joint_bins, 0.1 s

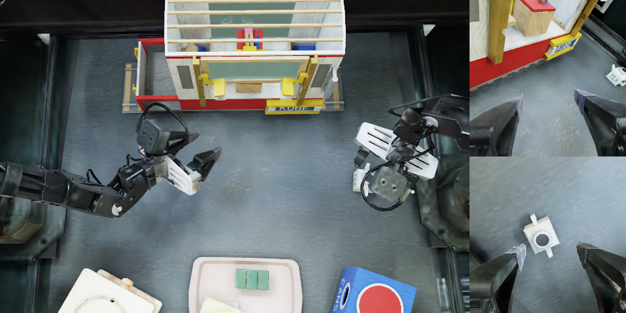R joints -31 -24 53 20 58 -100, 54 -260 96, -21 20 -96, 50 86 7, 54. L joints -3 3 52 -60 -48 8, 115 69 118, 58 -73 -36, -62 -68 38, 58. Camera -147 20 976, 26 -1 -96, -2 -100 0

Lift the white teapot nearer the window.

130 133 128 124 127 118 236 134 118 135 142 143 112 248
